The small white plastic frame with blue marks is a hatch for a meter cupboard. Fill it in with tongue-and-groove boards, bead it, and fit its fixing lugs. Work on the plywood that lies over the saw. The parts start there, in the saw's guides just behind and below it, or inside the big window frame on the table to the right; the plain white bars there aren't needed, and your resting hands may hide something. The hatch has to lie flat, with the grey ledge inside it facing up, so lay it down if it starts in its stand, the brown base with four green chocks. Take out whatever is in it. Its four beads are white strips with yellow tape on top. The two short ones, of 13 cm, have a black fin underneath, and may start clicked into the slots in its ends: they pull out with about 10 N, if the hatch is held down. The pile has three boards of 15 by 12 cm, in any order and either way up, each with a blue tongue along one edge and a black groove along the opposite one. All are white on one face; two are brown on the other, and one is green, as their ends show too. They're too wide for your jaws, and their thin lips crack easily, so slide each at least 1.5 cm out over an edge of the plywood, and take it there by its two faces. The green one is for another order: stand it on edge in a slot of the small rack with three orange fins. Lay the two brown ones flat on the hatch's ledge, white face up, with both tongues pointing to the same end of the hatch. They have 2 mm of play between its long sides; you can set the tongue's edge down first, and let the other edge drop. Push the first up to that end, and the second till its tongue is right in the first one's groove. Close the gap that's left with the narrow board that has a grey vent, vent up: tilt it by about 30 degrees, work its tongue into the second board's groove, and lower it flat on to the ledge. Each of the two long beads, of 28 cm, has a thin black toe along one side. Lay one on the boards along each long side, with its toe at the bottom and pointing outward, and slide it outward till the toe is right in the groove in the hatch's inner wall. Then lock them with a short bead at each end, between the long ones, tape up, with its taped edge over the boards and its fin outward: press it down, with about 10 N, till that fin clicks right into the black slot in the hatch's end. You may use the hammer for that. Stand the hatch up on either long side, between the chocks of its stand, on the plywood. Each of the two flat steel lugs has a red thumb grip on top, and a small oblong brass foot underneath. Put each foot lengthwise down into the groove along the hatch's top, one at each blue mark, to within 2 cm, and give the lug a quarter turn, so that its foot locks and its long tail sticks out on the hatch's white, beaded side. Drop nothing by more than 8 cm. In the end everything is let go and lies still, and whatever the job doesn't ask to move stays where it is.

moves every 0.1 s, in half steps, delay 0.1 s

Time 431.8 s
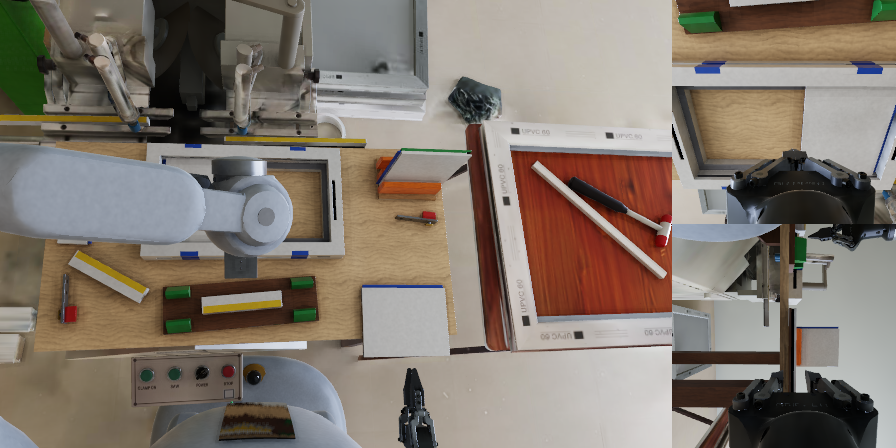C572 R569717249495500600501400500026e571640127 L496706318498593537400500495000e419593281

hold
R495500520500502500500
R490500537500504500500
R490494539502506500500e540524506
R494494532e561518511
R489498527
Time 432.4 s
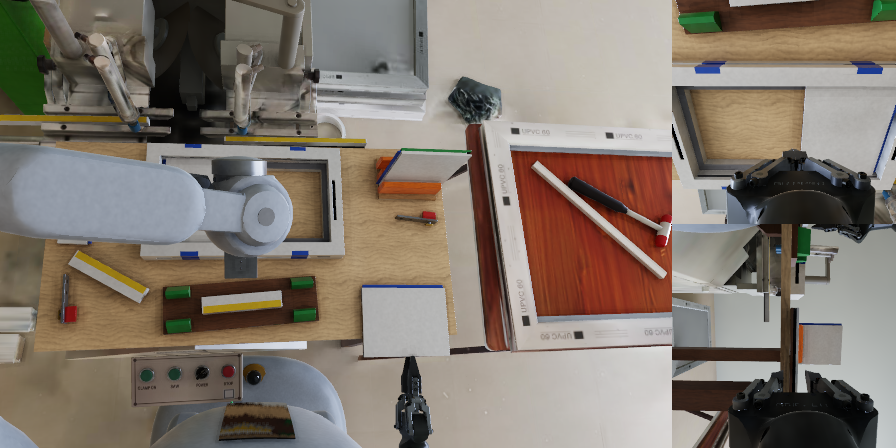C572 R568718255499500600500400500026e573643127 L496706318498593537400500495000e419593281

R495498522
R499498512
R498498510e532508508
R499500512e536508508
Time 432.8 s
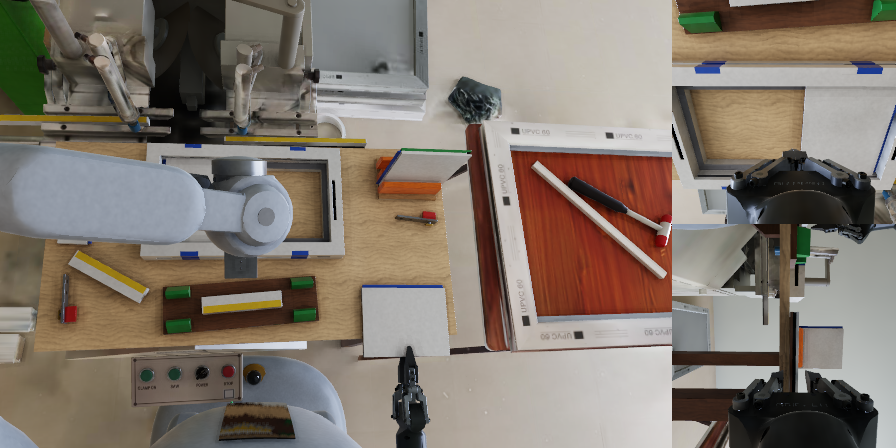C572 R567717258498500600500400500026e578645128 L496706318498593537400500495000e419593281

R495498514
R499498512
R501498512
R501498512
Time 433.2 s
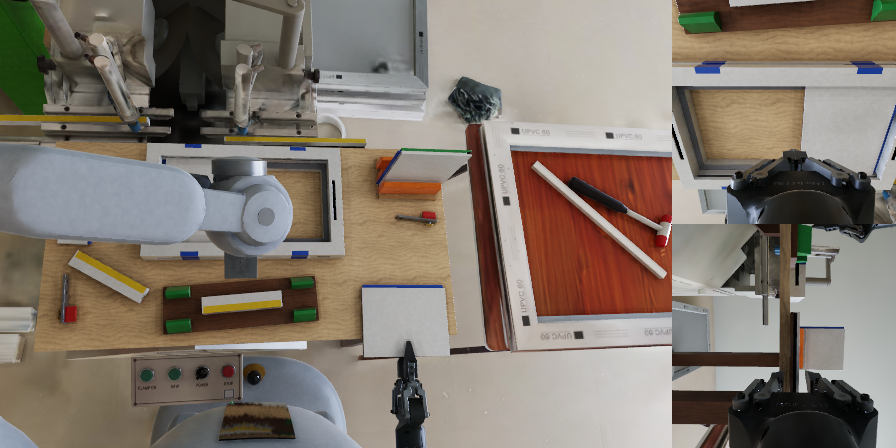C572 R567717260498500600501400500026e582646129 L496706318498593537400500495000e419593281

R500498508
R500498504500500500474
R500500502500500500474
R500500502500500500485
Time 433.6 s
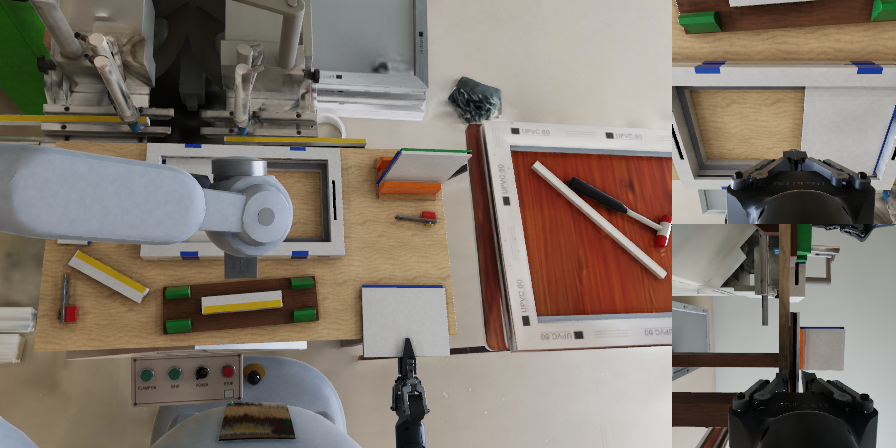C572 R567717262498500600501400500013e582647129 L496706318498593537400500495000e419593281

R500500502502500500491
R500498502502500500491
R500500500500500500491e510500504
Re510498504
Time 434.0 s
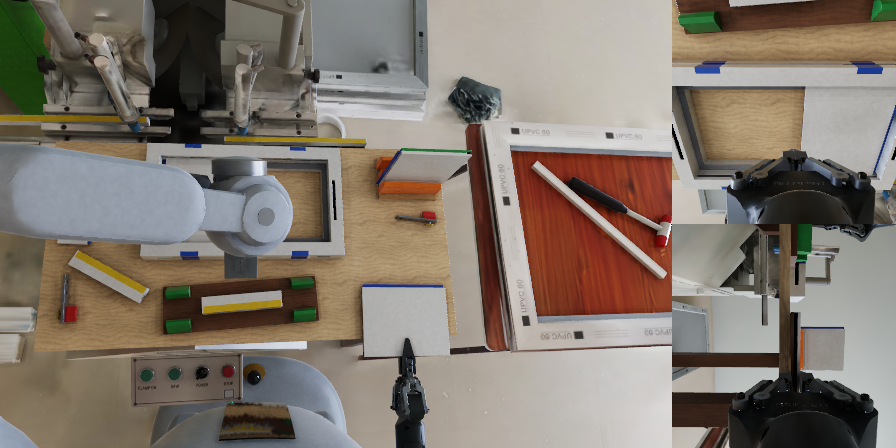C572 R567717262498500600501400500010e582648129 L496706318498593537400500495000e419593281

hold
hold
hold
R498478498500498500491 L474486503
R496456496502496500491 L448470506
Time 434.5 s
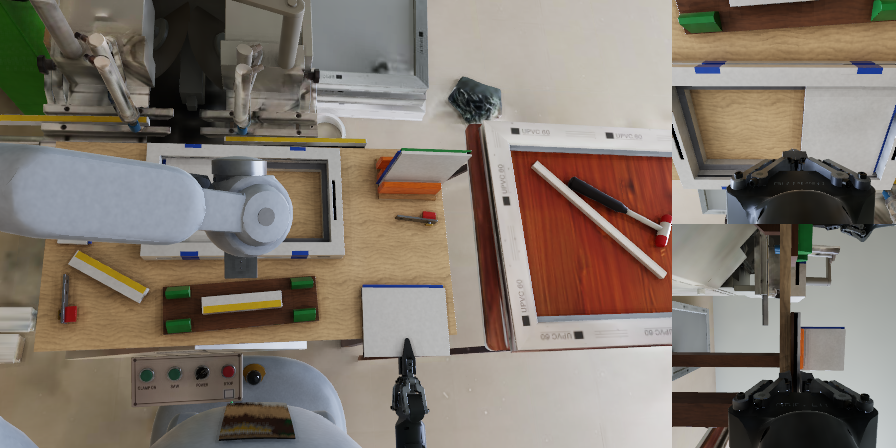C572 R567718262498500600500400500010e584648130 L496706318498593537400500495000e419593281

R496444498502494500491 L434462509
R498460498 L454476504
R490474510502488500491 L454476504
R483480523502480500491 L442470505
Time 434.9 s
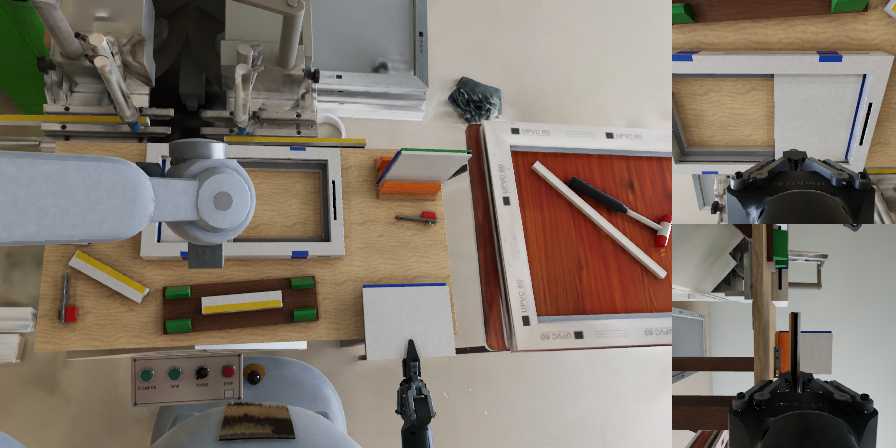C572 R566709261495500600501400500010e586639130 L486700320498593537400500495000e408592274

R481478529504476498491 L434464509
R487482521504482498491 L456476504
R481482529504476500491 L482490501e479506485
R470476539504466500491 L496498498
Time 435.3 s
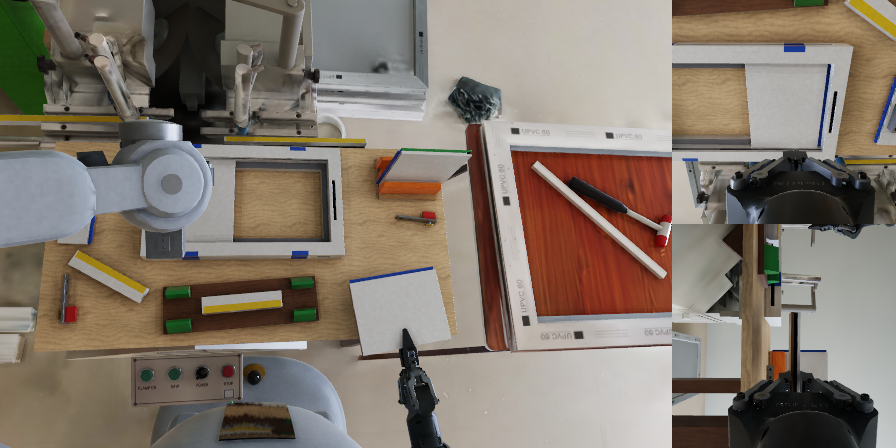C572 R563706265481499598501400499010e594639133 L475694321498593537400500495000e397593266

R464470548508460498491
R464470550508462498491
R464474552506462496491
R462476550506460496491e590528578
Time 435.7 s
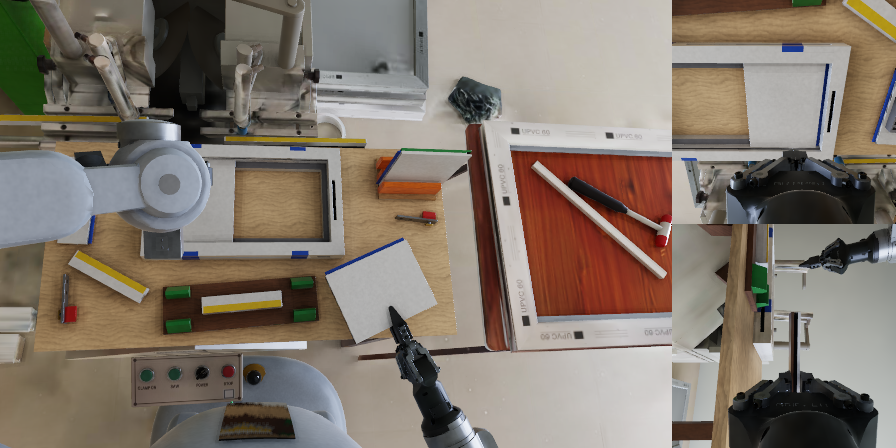C572 R556702273457496590502400497010e609643142 L475694321498593537400500495000e396593265

R462480552506460494491e592528590 Le504486492
R462490552502460492491 Le506484492
R463492554502462490491
R463496554501462488491
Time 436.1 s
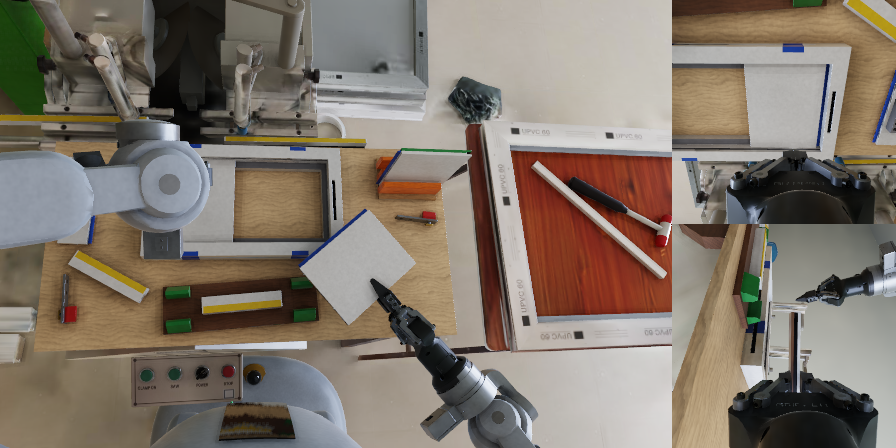C572 R547699283433497574500400496010e627649159 L475694321498593537400500495000e397592265

R465496554499462488491
R465496558497464486491e569478653
R463492558497464484491e558458659
R461490554497462482491
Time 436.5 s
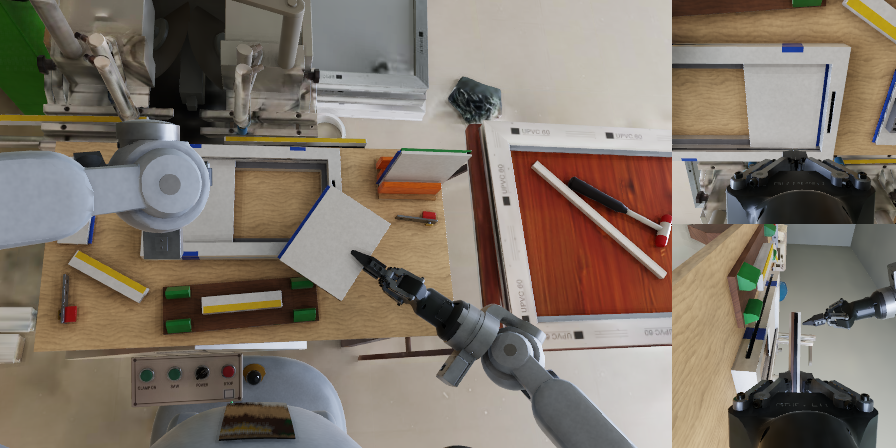C572 R538698295414505551493400498010e642648189 L475694321498593537400500495000e397591265

R463484556497466478491
R463480558495468476491
R458472552495468476491
R458474552495470474491
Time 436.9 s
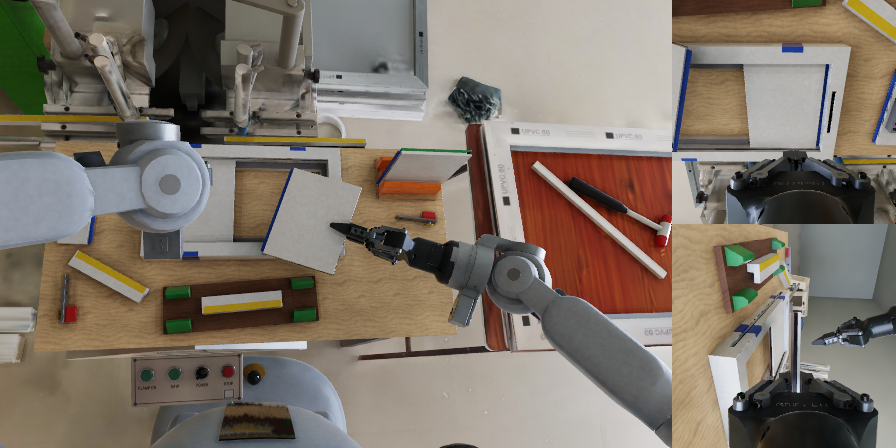C572 R530696305406520528479402501010e646636219 L475694321498593537400500495000e397591265

R456474548495474472491e471436613
R456476544495476470491e461434604 Le504490494
R473482527499486484491 Le504490494
R477488525499490484491
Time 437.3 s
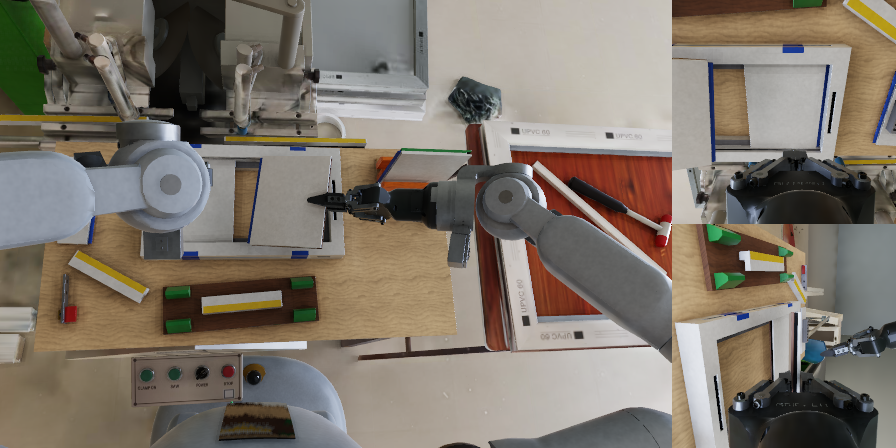C572 R522692312408537510463407502010e641624240 L475694321498593537400500495000e398591264

R473494523495490480491
R467486524499486480491
R483492517501492488491
R489502515502496492491e471466527
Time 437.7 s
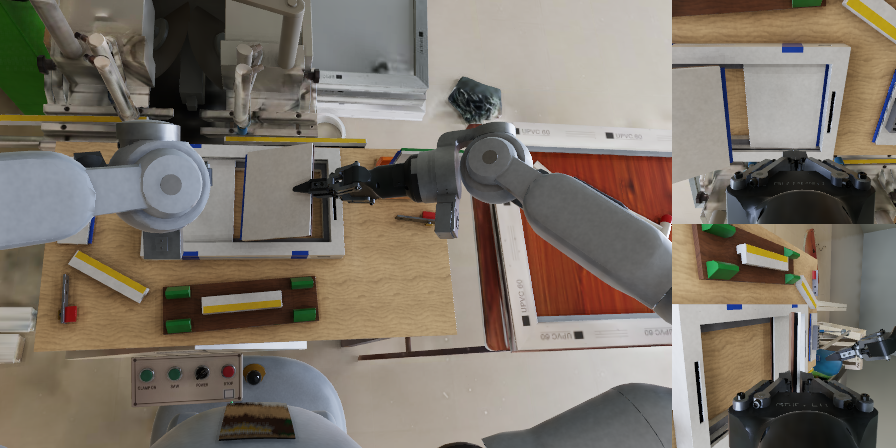C572 R516691316413549501451413500010e634614252 L475694321498593537400500495000e398590264

R491510512500498492491e471466527
R490510510500496492491
R494508510500498494491
R494506508500498496491
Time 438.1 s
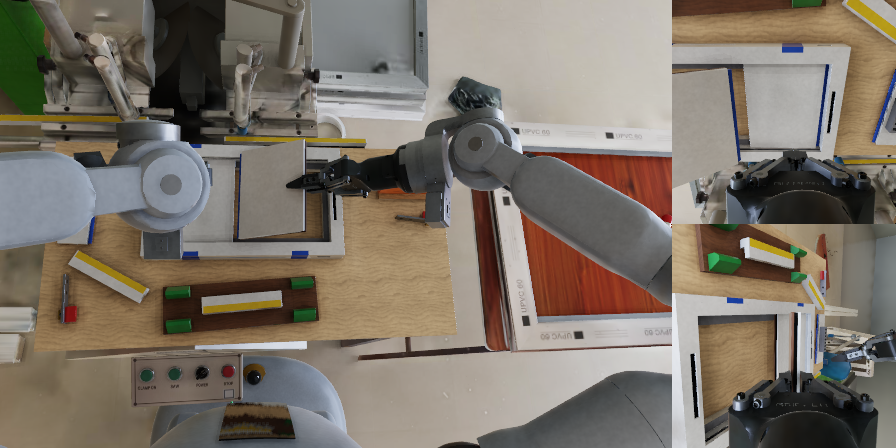C572 R514692317416553499447416499010e629609257 L475694321498593537400500495000e398590264

R494506508500498496491
R494506508500498496491e477478517
R492504506500498496491e475474517
R496504508
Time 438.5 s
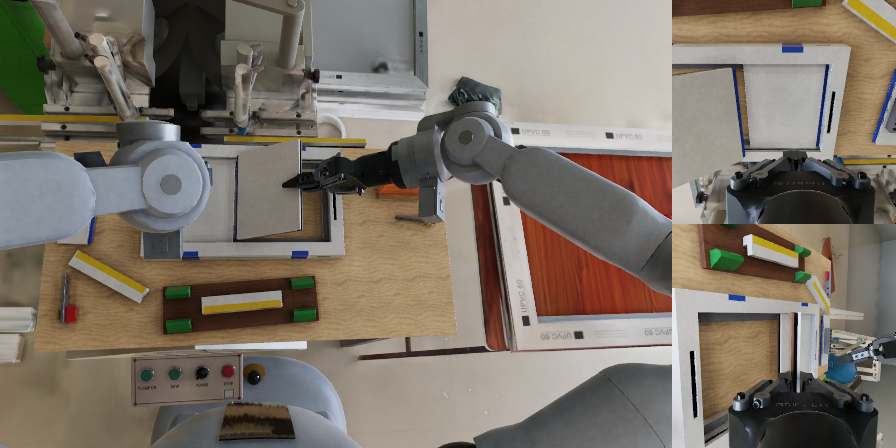C572 R512694318417556497444417498010e625607261 L475694321498593537400500495000e398590264

R498500506
R500498506
R500498504
hold
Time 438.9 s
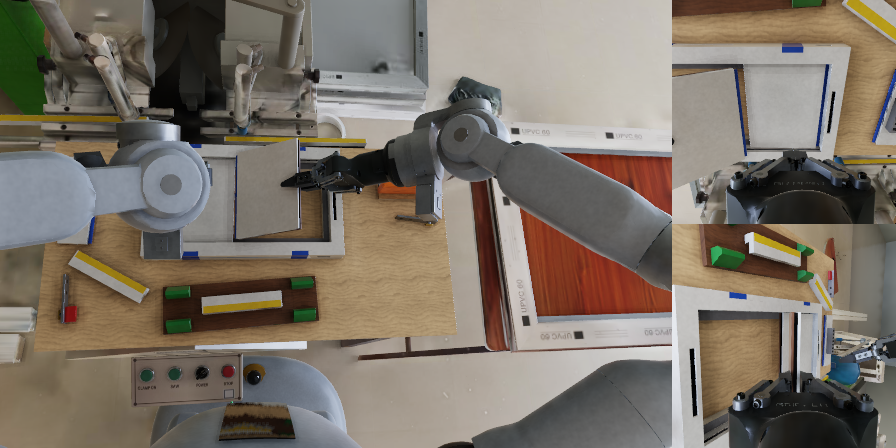C572 R512695319418557497443418498010e624605262 L475694321498593537400500495000e398590264

R500498504
R500496504
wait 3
R504502498492498498491
R508504494486498499491
R508510500492500498491
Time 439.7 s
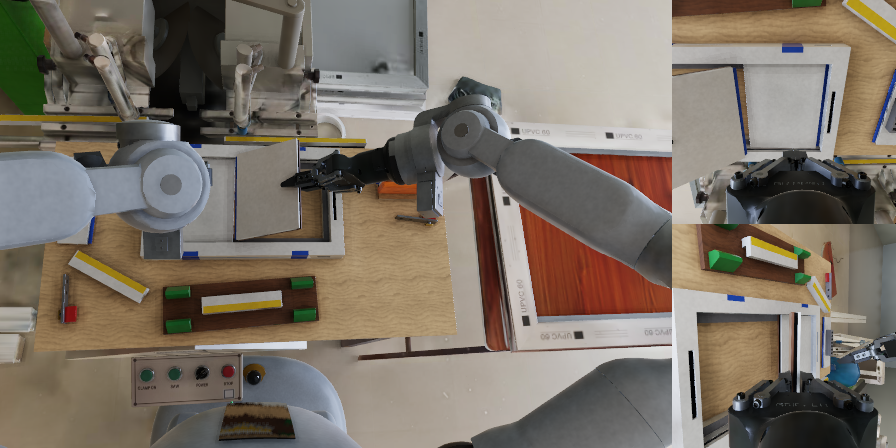C572 R512694318418557494443418501010e623605263 L475694321498593537400500495000e398590264

R504512500
R500510500e490490506
R500510500e488486507
R502510504
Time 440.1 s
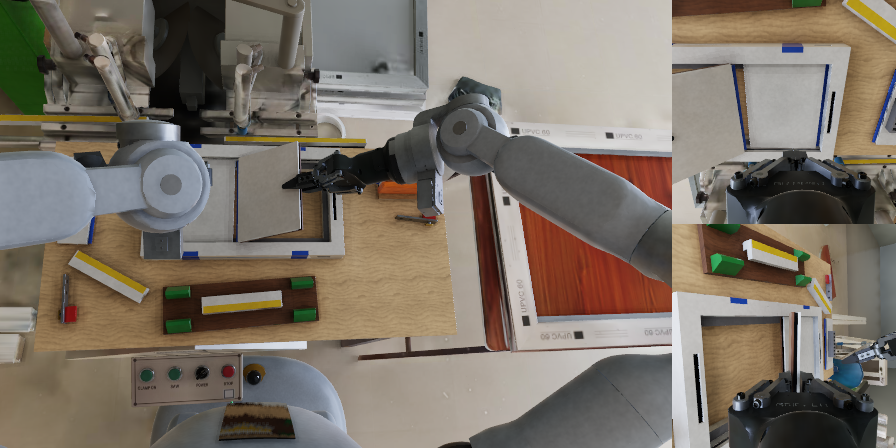C572 R512696318418557493443418503010e621604264 L475694321498593537400500495000e398590264

R502510506
R502508504508500500491
R500506500514500499491
R498500496508500502491e504494490
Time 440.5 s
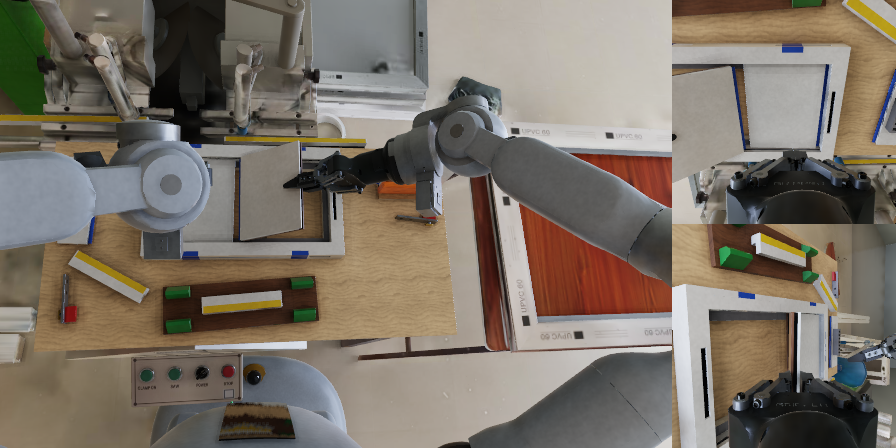C572 R513698319419558495442419500010e621604265 L475694321498593537400500495000e398590264

R498496498e498490496
hold
hold
hold
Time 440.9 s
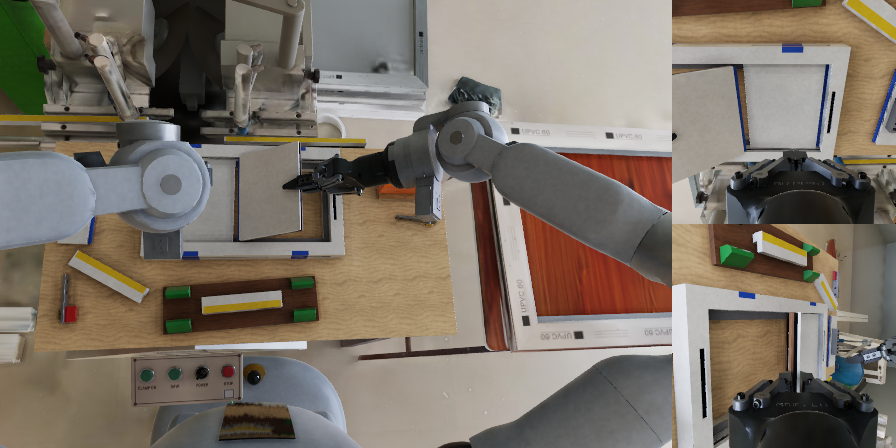C572 R513698319418557496443418498010e621603264 L475694321498593537400500495000e398590264

R500506498
R500512498
R500512498
R500510498
R500510500e486488507
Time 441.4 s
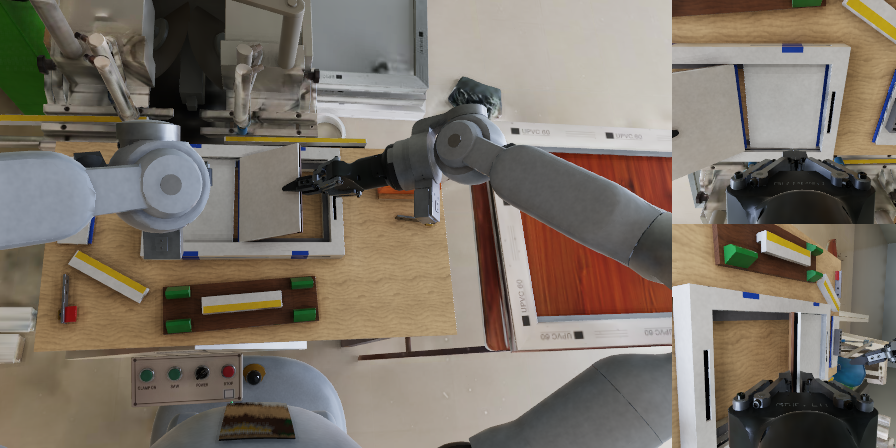C572 R513700319418558496443418498010e621604264 L475694321498593537400500495000e398590264

R500512500e482484509
R502510500
R502508500
hold
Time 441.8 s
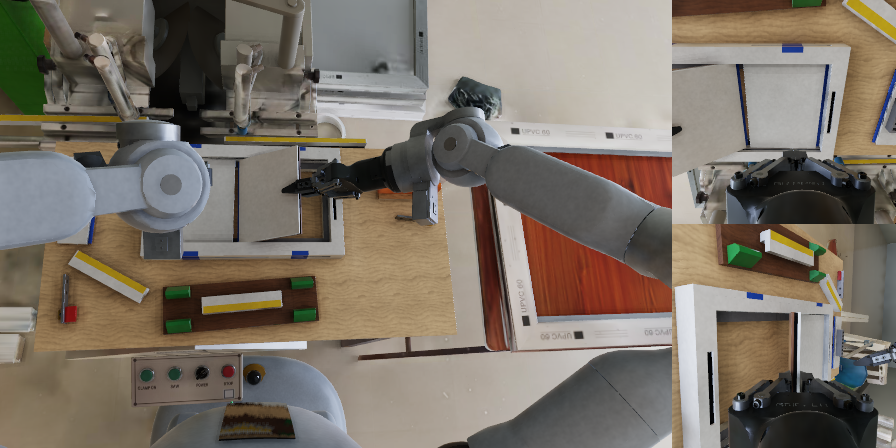C572 R513701318418557496443418498010e619602266 L475694321498593537400500495000e398590264

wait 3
R496500500
R490500500
R498510500502500490514
R508520500501500480500
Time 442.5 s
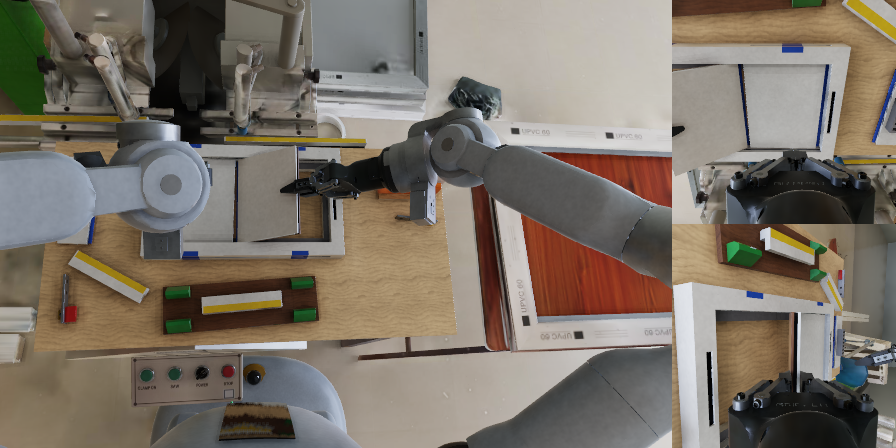C572 R512702319419558497442419498010e617601266 L475694321498593537400500495000e398590264

R514524497501500476513e458454508
R512524497501500476505e454454508
R514526497501498474513
R514524497501498476512
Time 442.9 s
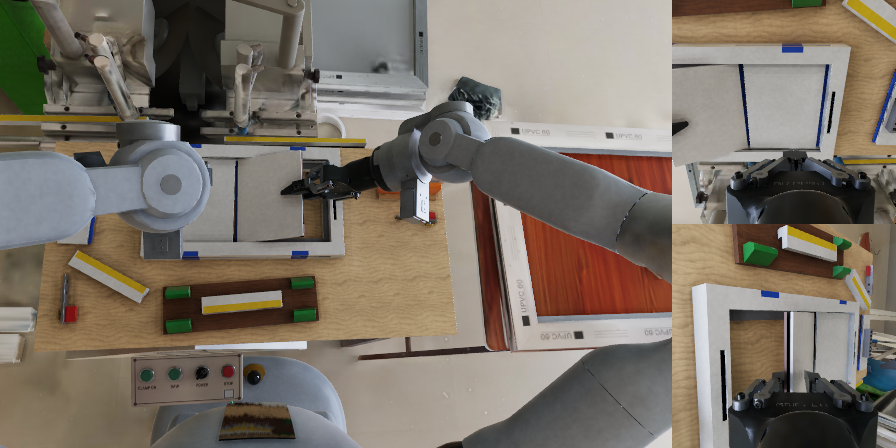C572 R514707319430571497429430498025e610594268 L475694321498593537400500495000e398590264

R514522499501500476513
R514524497501500476507
R514524497501498476500
R514524497501500476500
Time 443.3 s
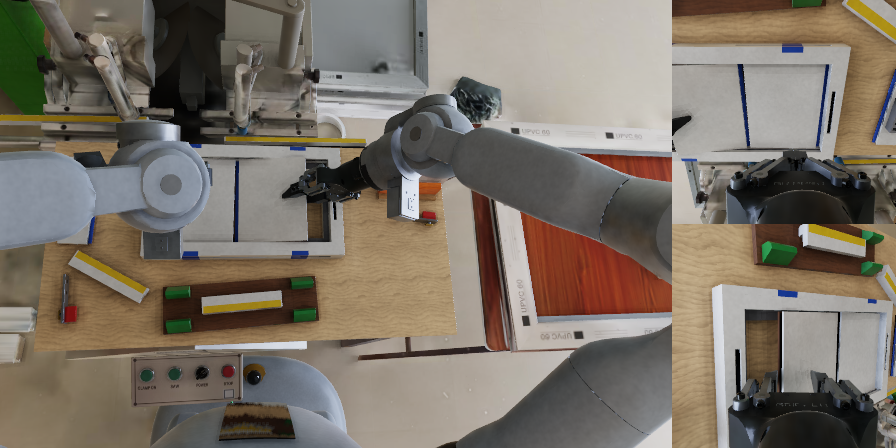C572 R517712319443582498418443497039e602588269 L475694321498593537400500495000e398590264

R522490501501500486500
R530456499
R536442504
R536442502
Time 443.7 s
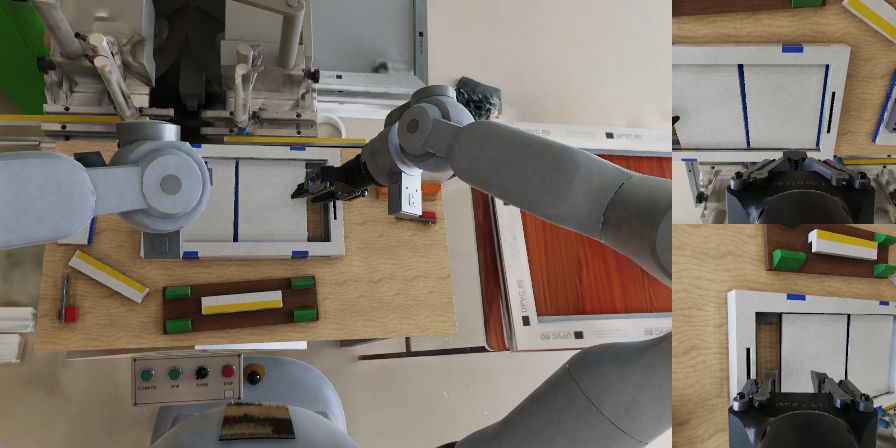C572 R522708319450586498414450497040e599583267 L475694321498593537400500495000e398590264

R522466501e525494473
R508488502e516504491
hold
hold
